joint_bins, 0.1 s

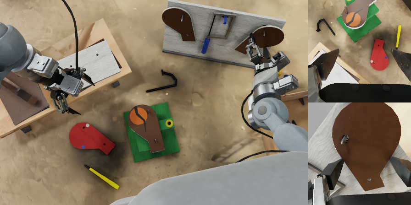R joints -79 58 14 88 79 25 13, 482 -395 180, 90 -25 -36, -44 -64 -63, 83. L joints -10 -33 67 -89 -17 -11 71, 372 191 282, -29 -41 -87, -82 57 0, 92. Camera 112 45 1191, 22 -5 -97, -21 -98 0

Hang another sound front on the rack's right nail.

128 128 128 128 128 128 128 121 128 128 128 128 128 128 128 235
